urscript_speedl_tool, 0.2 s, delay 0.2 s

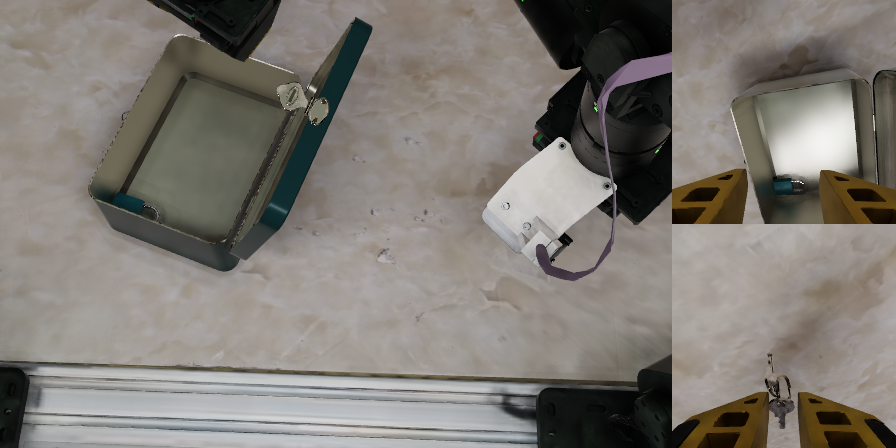R 202 606 280, 16 98 14, -67 1 74, 12. L -96 551 384, -8 98 17, 82 16 -54, 34. Camera 709, 0 93 37, 100 0 0

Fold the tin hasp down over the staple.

speedl(in_tool([0.000, 0.000, 0.000, 0.00, 0.00, 0.00]), a=5) # right
rq_move(255) # right
speedl(in_tool([-0.002, 0.050, -0.058, -0.30, 0.07, 0.63]), a=5) # left
rq_move(162) # left
